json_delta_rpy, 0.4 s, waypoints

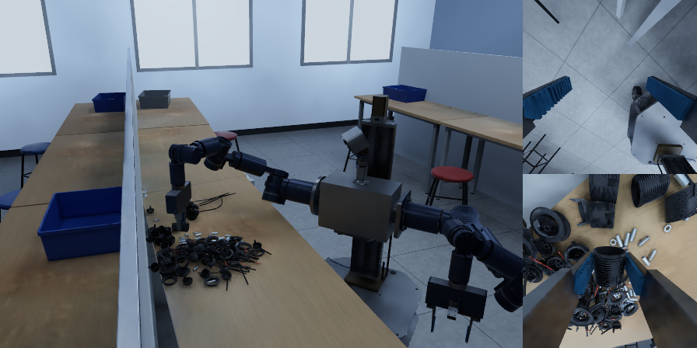R 525 -578 91, 0 1 -100, -94 -34 0, 37. L 469 436 -39, 11 2 -99, 2 -100 -2, 92. Base. Head -58 32. Camera 1686 485 871, -81 -48 -34, -51 86 0

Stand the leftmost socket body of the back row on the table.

{"right": {"position": {"x": -1.6, "y": 1.2, "z": 2.2}, "rotation": {"roll": 0.1, "pitch": 0.0, "yaw": -0.1}, "grip": 0.30}, "left": {"position": {"x": -0.1, "y": 0.1, "z": 0.0}, "rotation": {"roll": 0.0, "pitch": 0.0, "yaw": 0.1}}, "base": {"forward": -0.4, "left": 0.0, "turn_left": 0.0}}
